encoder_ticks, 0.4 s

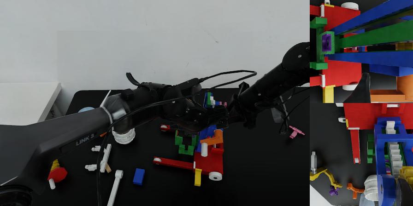R joints 6 100 -74 31 62 94, 352 -160 207, 10 48 -87, -98 20 0, 17. L joints -45 108 -83 -23 33 -27, 315 -101 222, 26 -60 -76, -19 -80 57, 75. Camera 20 25 635, 68 3 -73, -1 -100 -4
2117,3182,1206,2400,2753,3113,17,1533,3276,1099,1788,2426,1743,75

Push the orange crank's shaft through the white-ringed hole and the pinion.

2116,3186,1203,2398,2751,3114,16,1571,3152,1234,1692,2408,1819,76
